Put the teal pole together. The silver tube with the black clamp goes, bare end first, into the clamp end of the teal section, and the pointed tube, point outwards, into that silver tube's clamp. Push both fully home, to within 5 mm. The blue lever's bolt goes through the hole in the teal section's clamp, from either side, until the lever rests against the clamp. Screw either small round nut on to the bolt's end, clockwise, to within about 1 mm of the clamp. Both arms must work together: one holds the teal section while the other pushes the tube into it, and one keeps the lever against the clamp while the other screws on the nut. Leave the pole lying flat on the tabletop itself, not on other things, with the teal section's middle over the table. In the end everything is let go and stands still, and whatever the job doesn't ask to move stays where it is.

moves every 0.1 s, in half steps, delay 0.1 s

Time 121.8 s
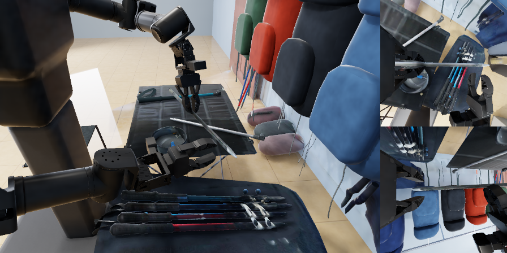C534 R521614388590500543502400497046e397579322 L503615445515594469410500457012e437537514

R500500509495498497500
hold
hold
hold
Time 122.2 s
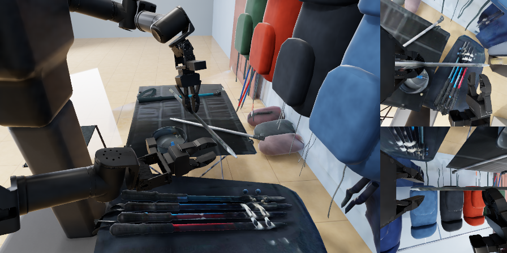C534 R521614389590500544500400500042e399580323 L503615445515594469410500457012e437537514

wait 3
R513500502
R524502505
R534502507
R534504507
R531502506
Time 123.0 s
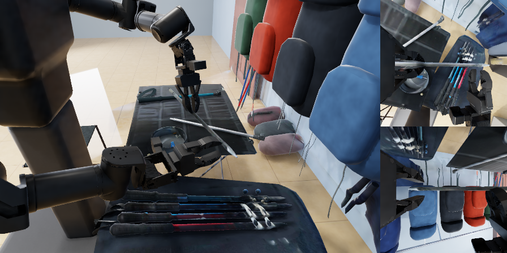C534 R525614390590500544500400500042e402580325 L503615445515594469410500456012e437537514

R524502505
R518502504
R511504501
R511504501
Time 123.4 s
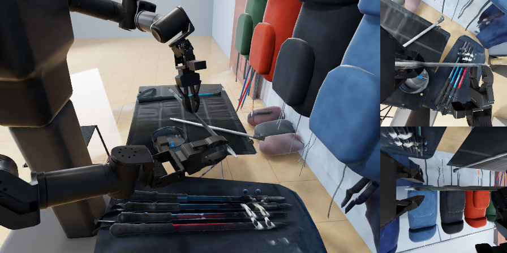C534 R530614391590500544500400500042e406580326 L503615445515594469410500456012e437537514

R512504503
R514502504
R514502502
R510500502
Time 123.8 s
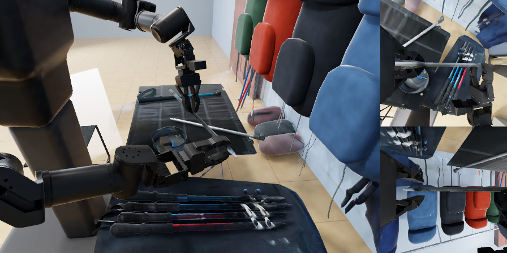C534 R532615392590500544500400501042e408580328 L503615445515594469410500456012e437537514

R504500502500500500460
R502502501502500501460
R501502498502500501468
R501502498500500500487
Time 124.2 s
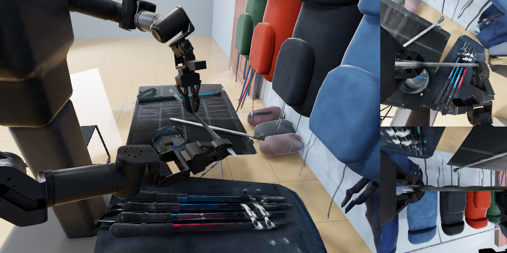C534 R533615392590500544500400500013e409580328 L503615445515594469410500456012e437537514

R501502498500500500488
R501502498500500500488
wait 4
L500500500500500500525
L500500500500500500525
L500500500500500500521
L500500500500500500509
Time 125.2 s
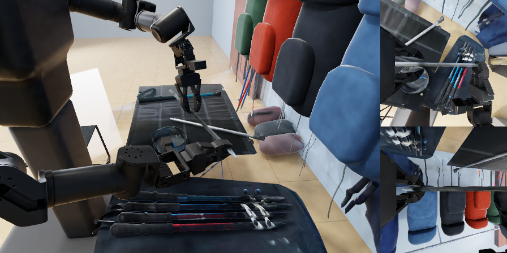C534 R533615392590500544500400500013e409580328 L503614445515594469410500456027e437537514

hold
hold
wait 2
L500492504
L498482508
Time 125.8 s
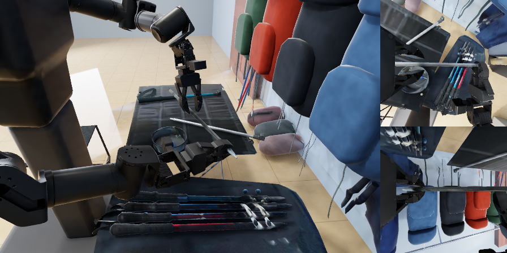C534 R533615392590500544500400500013e409580328 L503614446515594469410500456036e437536514

L506472516500494500500
L515470520500488500500
R502498490 L530476530501482498500
R506496478 L538482536501476498500
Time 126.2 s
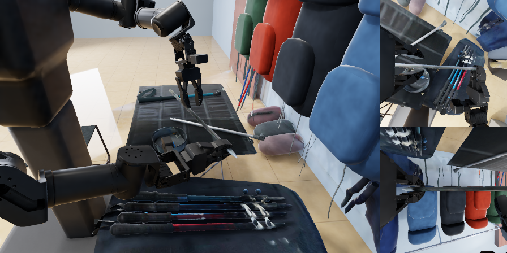C534 R533615392590500544500400500013e409580328 L505609449516594470413500451036e437535515

R512496455 L548500538500470500500
R517494440501502498490 L554516535499468502500
R513498453 L534516523499480502500
R513500453 L527522517500484500500e506502492
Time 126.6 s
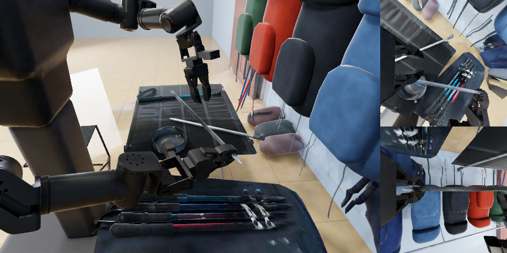C534 R535614384590500543500400499013e410579324 L514609457522594474423501436036e438537513

R514498442500502500490 L533532520500480500500e509504486
R522496426 L536534526500478500500
R519498432 L535542523499478502500
R519498427497502501490 L535550523499478502500
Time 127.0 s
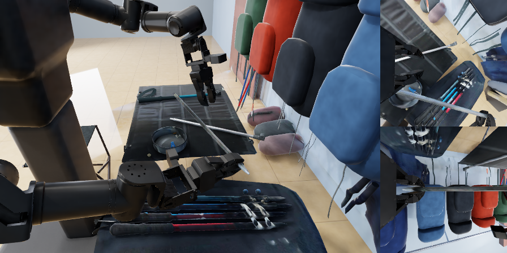C534 R538613374591499542500400499013e411576320 L521614461526594478433501426036e439538510

R520498425 L535554525500478500500
R520496430500504500490 L535554525500480500500
R522496426 L533558524499480502500
R519496427 L531556523499480502500
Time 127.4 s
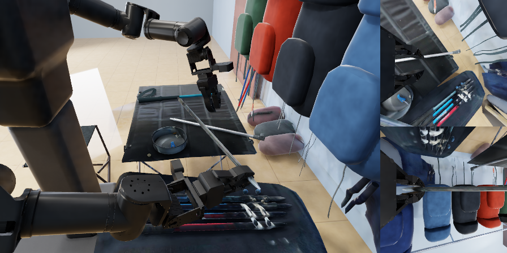C534 R542612359591500541500400500013e413573314 L529624466529594481445501416036e442543504

R520496425498504499490 L527550522499482502500
R519498427 L525542518500484500500
R517498437 L520534514500486500500
R512498455 L512524508502492501500
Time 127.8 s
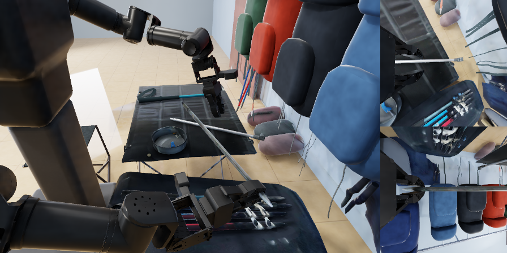C534 R546611344592499539500400500013e417569311 L535635471531594485457500410036e445546497

R510498465 L506516505502496501500
R509500467499502502490 L507510503500496500500
R508500464 L507510503
R506500474 L506508501500498500500
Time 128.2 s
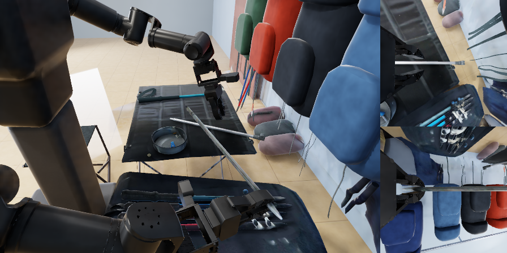C534 R548611337592500539500400500013e420567309 L537638473532594487461500408036e446546493

R507500477 L504506500
R503500484 L504504500500498500500
R502502486
R502502486
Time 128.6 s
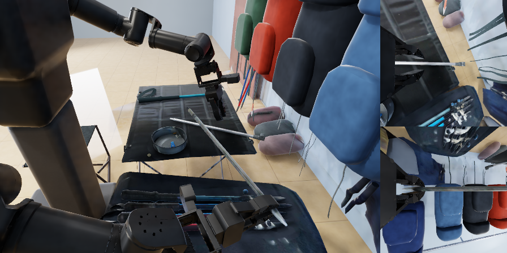C534 R549611333592500538500400500013e421566308 L537639473531594487463500407036e447546492

R503502484
R502502486500502500490
R501502489
R501502494
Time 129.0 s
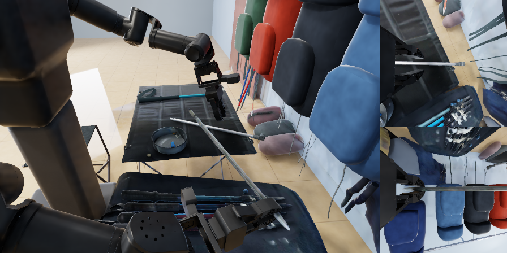C534 R550610331593500538500400500013e423566308 L538639473532594487463500407036e447546492

R500502496
hold
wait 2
L502512501
L503522499
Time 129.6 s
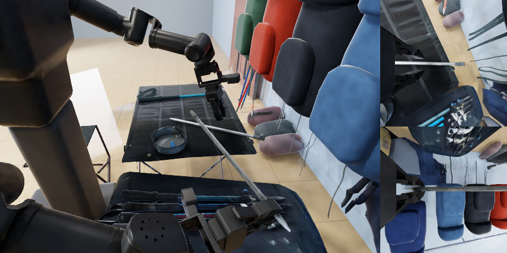C534 R550611330593500537500400500013e423566308 L538640473532594487463500407036e447547491

L501540498
L503546499
L499542502
L498524504
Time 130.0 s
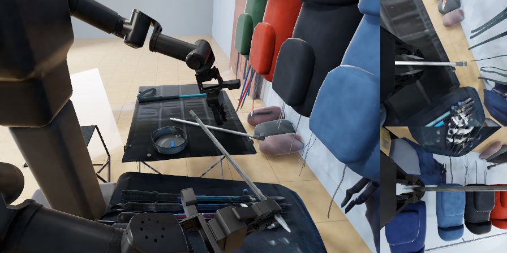C534 R550611330593500537500400500013e423566308 L539647472532594487462500407036e449548485

L499520502
L500520500
L497522501
L498518504
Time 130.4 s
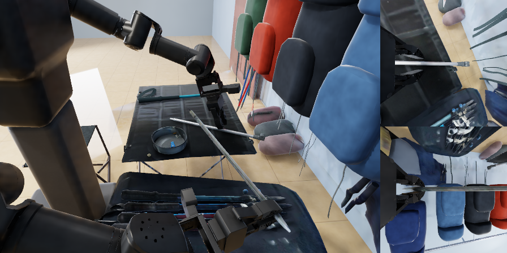C534 R550611330593500537500400500013e423566308 L540651472532594487463500407036e451548479

L498514504
L499510502
L498512504
L497514501
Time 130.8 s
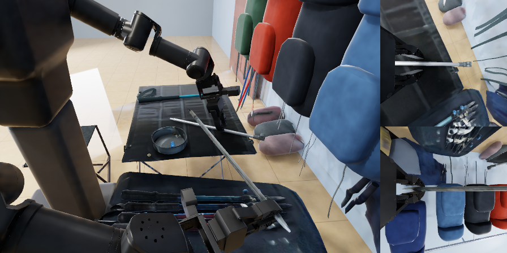C534 R550611330593500537500400500013e423566308 L540653472532594487463500407036e452547472

L496512503
L497508501499500502464
L498506499499500502464
L498504499499500502474
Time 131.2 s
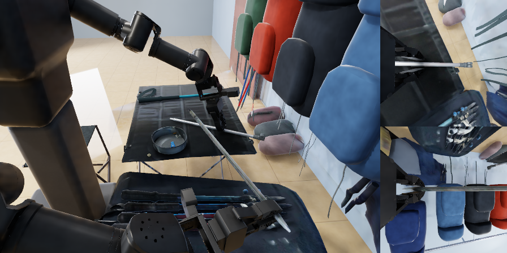C534 R550611330593500537500400500013e423566308 L540655473533594488463501407020e452547470

L498504499499500502487
L498504499499500502487
L498504499499500502487
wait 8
L496490498
L496478498
L496456505501502498490
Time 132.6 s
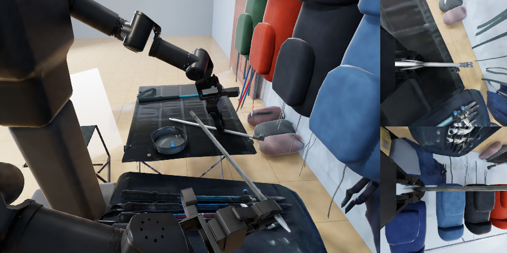C534 R550611330593500537500400500013e423566308 L539654472532594487463500407014e452547472

L488442506499506497490e464510613
L475432501499514497490
L462428506499518497490
L451442519501522498490
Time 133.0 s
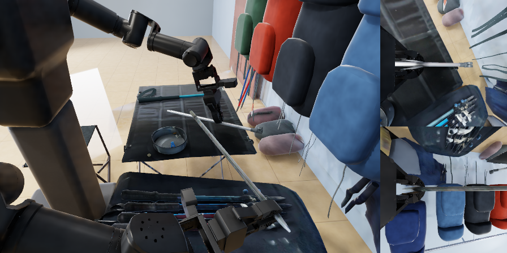C534 R550611330593500537500400500013e423566308 L534643474531594486458500409014e444548494

L447454519501524498490
L445466518500522500490
L442470519500522500490
L440470520500522500490
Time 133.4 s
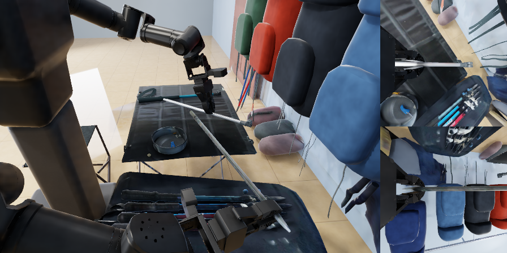C534 R550611330593500537500400500013e423566308 L524634478529594481444500417014e435545510

L441470523503522499490
L442470524503522499490
L441470523500524500490
L444468524501522498490
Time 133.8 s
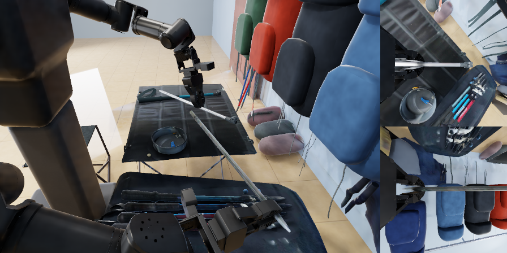C534 R550611330593500537500400500013e423566308 L511628483525594476432500427014e425539522

L442468524501522498490e447472541
L441468523501524498490
L441470523501522498490
L441470523502522501490
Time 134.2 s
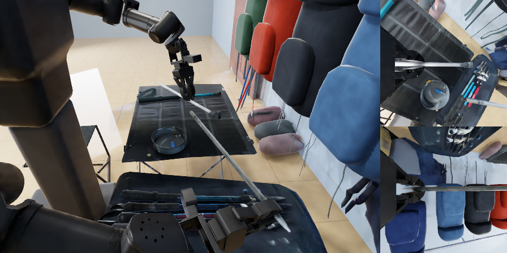C534 R550611330593500537500400500013e423566308 L499622487522594472420501439014e415533531

L441472523502522501490
L450472521501518498490
L467482513500512500490
L475486510500510500490
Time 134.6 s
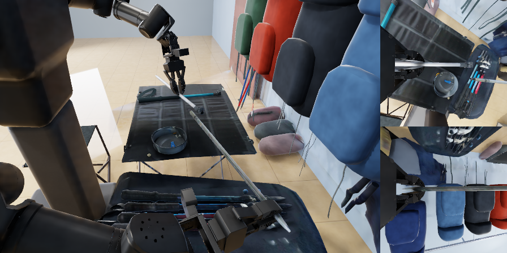C534 R550611330593500537500400500013e423566308 L488616491517594470413500451014e405526536

L475484510501510498490
L475486515501508498490
L478488509500508500490
L482492509
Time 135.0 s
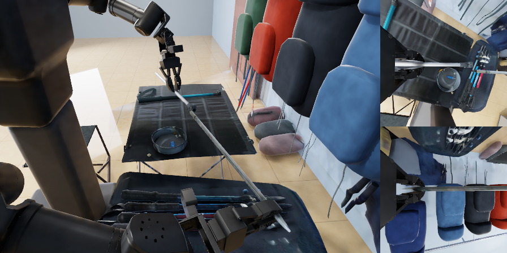C534 R550611330593500537500400500013e423566308 L483614493516594469410501457014e400523538

L489494504500504500490
L489496504
L488494506501504498490
L488494507503504499490
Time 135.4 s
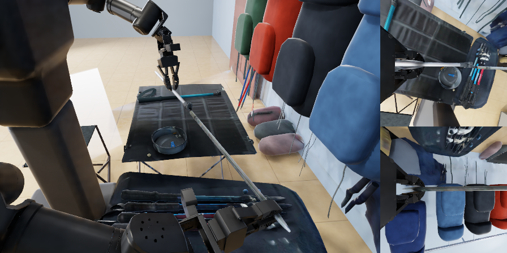C534 R550611330593500537500400500013e423566308 L481612494515594468408501460014e398521538

L488494506502504501490
L491496505
L496498503
hold
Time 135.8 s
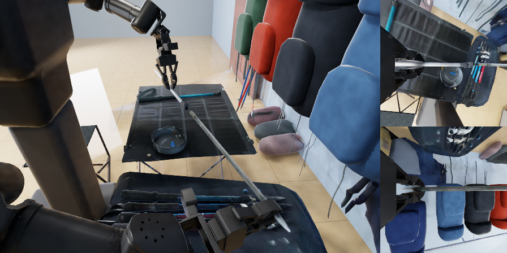C534 R550611330593500537500400500013e423566308 L479612495514594469408501462014e397520539

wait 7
L505500498
L510500494
L511502490
L511502490
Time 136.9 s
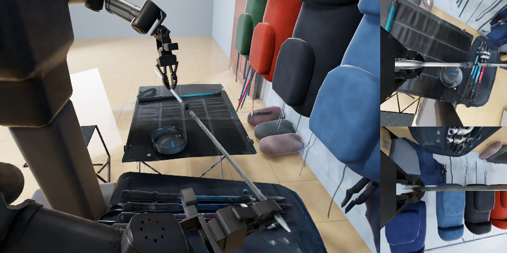C534 R550611330593500537500400500013e423566308 L479612494514594469408501462014e397520538

L509500495
L505498498
hold
hold
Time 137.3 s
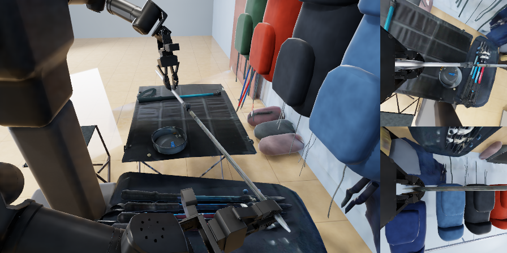C534 R550611330593500537500400500013e423566308 L480612493514594469408501462014e399521538

hold
L503500493
L505500489
L506498487
L506498487
L505498485
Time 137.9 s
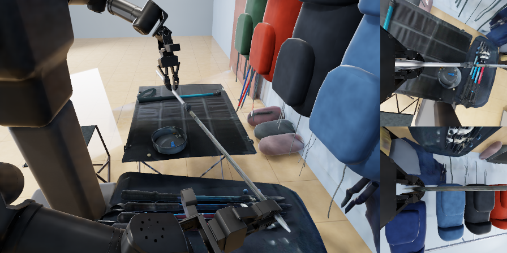C534 R550611330593500537500400500013e423566308 L481612492514594469408501462014e400522538

L505500485
L505500485
L505498485
L505498485
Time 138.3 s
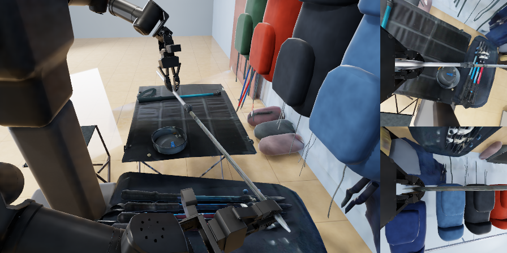C534 R550611330593500537500400500013e423566308 L482612490514594469408501462014e401523537

L507498486
L505500485
L505500485
L505498485
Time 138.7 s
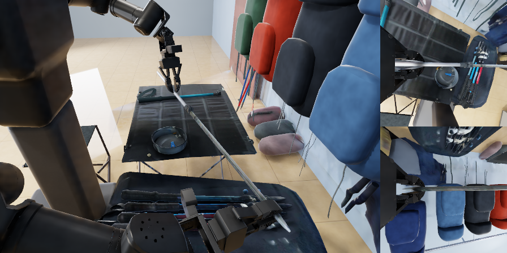C534 R550611330593500537500400500013e423566308 L483612487514594469408501462014e403524537

L505498485
L507498486
L504500491
L503500495
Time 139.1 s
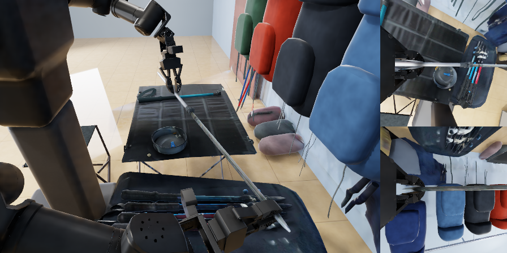C534 R550611330593500537500400500013e423566308 L484612485514594469408501462014e404525536

hold
hold
R496500514
R491500524
R480500548
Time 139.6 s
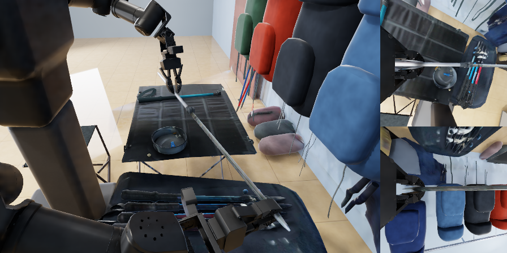C534 R550611330593500537500400500013e422566308 L484612485514594469408501462014e405525536

R472500569
R477500558
R477500558
R475502566
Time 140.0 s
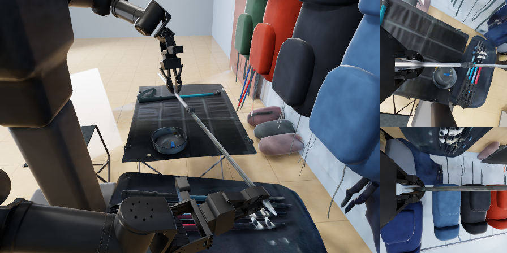C534 R546611340593500537500400501013e415569309 L484612485514594469408501462014e405525536

R469502578
R478500556
R477502553
R475502563
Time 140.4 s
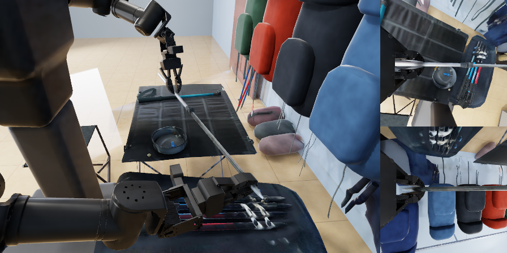C534 R541611351593500537500400501013e411572311 L484612484514594469408501462014e405525536

R467504579
R477502553
R478500551
R475500561
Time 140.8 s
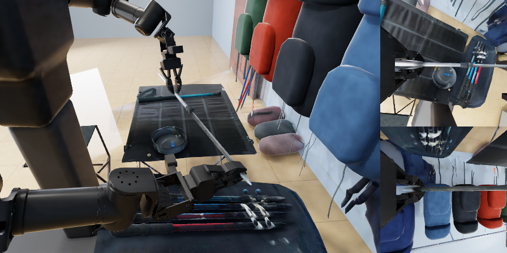C534 R537611362593500537500400501013e407575315 L484612484514594469408501462014e405525536

R468502582
R477502553
R478500551
R475500561
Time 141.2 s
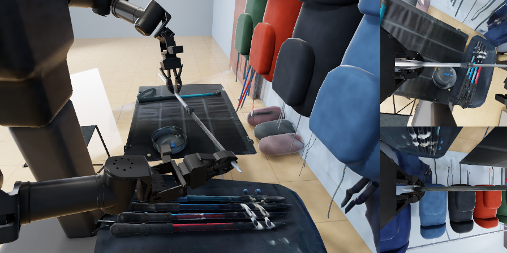C534 R533611373593500537500400500013e404577318 L484612484514594469408501462014e405525536

R467502579
R477502553
R478502551
R475500561
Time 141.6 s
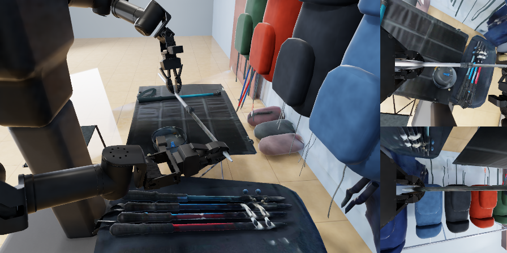C534 R529611384593500537500400501013e401580324 L484612484514594469408501462014e405525536

R468502578
R478500551
R476500551
R474500561
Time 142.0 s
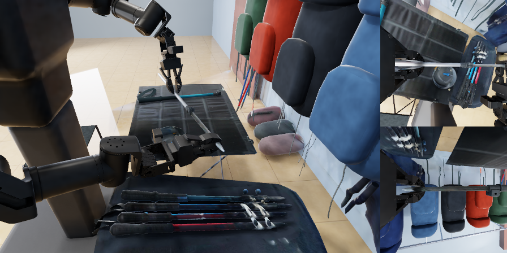C534 R524611395593500537500400501013e400582330 L484612484514594469408501462014e405525536

R467502579
R478502551
R477504549e507502514
R474504561e508504520
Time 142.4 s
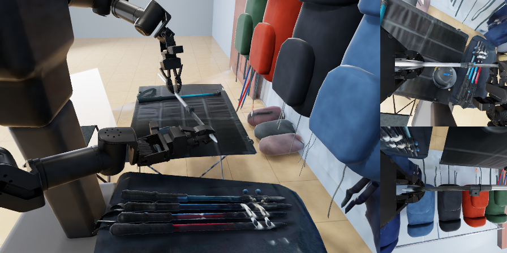C534 R520611406593500536500400500013e398583336 L484612484514594469408501462014e405525536

R467502579
R476502555
R482502542
R484502539e512500512
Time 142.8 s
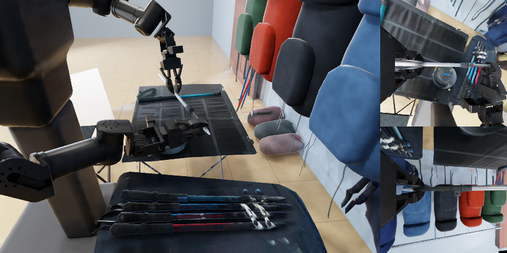C534 R516611416593500537500400500013e399584341 L484612484514594469408501462014e405525536

R481502544e515500510
R486500535
R486500529
R488500525
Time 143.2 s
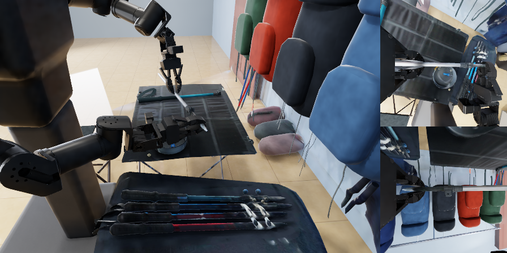C534 R514611422593500537500400500013e401584343 L484612484514594469408501462014e405525536

R490502522e513498500
R490502522e517498497
R488500525
R490500522
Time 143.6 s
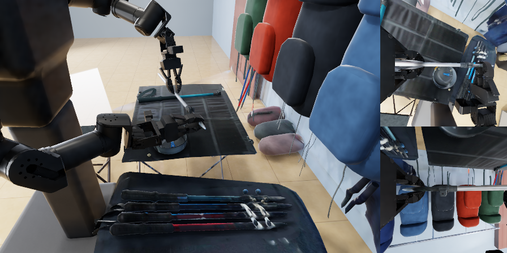C534 R512611425593500537500400500013e403584344 L484612484514594469408501462014e405525536

R491500518
R493500514
R495500511e509498495
R493500510e509498495
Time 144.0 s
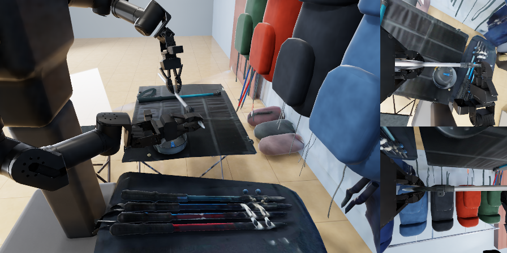C534 R512612427593500536500400500013e403584345 L484612484514594469408501462014e405525536

R493498510
R494498508
R494498508
R494500508
R493500510
R493500510
R494500508
R494500508
R494500508
R494500508
R494500508
R494500508
R494500508502496501535
R494500508502496501535
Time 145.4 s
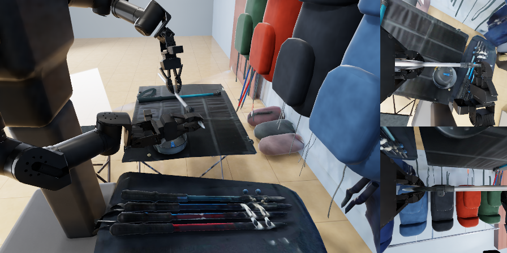C534 R512612427593500536500400500013e404584344 L484612484514594469408501462014e405525536

R498498504500500500529
R503500495498502499512
R503500495
R504500495
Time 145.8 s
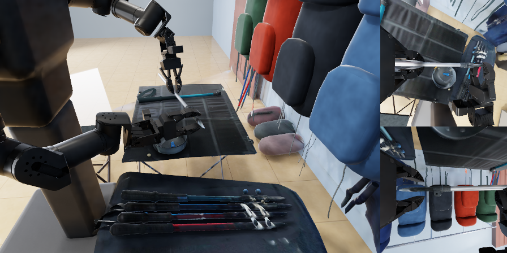C534 R511611429592500539500400500045e404584344 L484612484514594469407501462014e405525536

R504500495
R504500495
R498500508
R492498521
R486498533
R486500533
